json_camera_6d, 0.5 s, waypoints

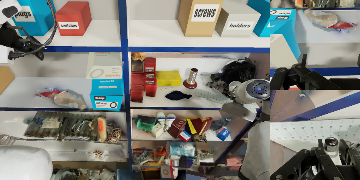R 531 41 876, 31 13 94, -88 -34 34, 34. L -357 -108 544, 0 31 95, -100 -3 0, 88. Camera 1035, 0 -72 -69
{"right": {"position": [0.531, 0.041, 0.876], "rotation": [-0.364, 0.931, -0.012, -0.877, -0.339, 0.339], "gripper": 0.034}, "left": {"position": [-0.357, -0.108, 0.544], "rotation": [-0.027, 0.950, -0.311, -1.000, -0.027, 0.004], "gripper": 0.088}}

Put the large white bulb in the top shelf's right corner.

{"right": {"position": [0.565, 0.055, 0.866], "rotation": [-0.492, 0.870, 0.025, -0.765, -0.446, 0.465], "gripper": 0.000}, "left": {"position": [-0.357, -0.108, 0.544], "rotation": [-0.027, 0.950, -0.311, -1.000, -0.027, 0.004], "gripper": 0.088}}
